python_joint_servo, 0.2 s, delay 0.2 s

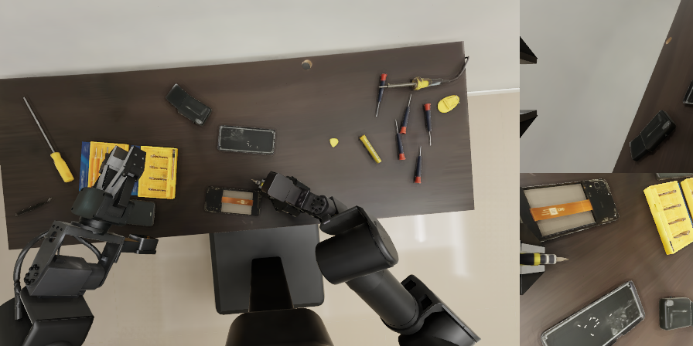R joints 16 -19 34 -134 26 66 44, 250 -16 60, 24 56 -79, 85 -52 -10, 12. L joints 52 43 25 -148 -102 -15 -14, 344 236 271, 89 -34 -31, 15 85 -51, 44. Camera 297 4 714, -1 -1 -100, -9 -100 1
right.servo_j([0.275, -0.328, 0.596, -2.337, 0.454, 1.145, 0.763])
right.gripper.move(0.012)
left.servo_j([0.911, 0.756, 0.436, -2.585, -1.775, -0.264, -0.250])
left.gripper.move(0.044)

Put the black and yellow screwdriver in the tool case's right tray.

right.servo_j([0.294, -0.034, 0.428, -2.345, 0.398, 1.353, 0.720])
right.gripper.move(0.000)
left.servo_j([0.928, 0.830, 0.362, -2.590, -2.120, -0.244, -0.154])
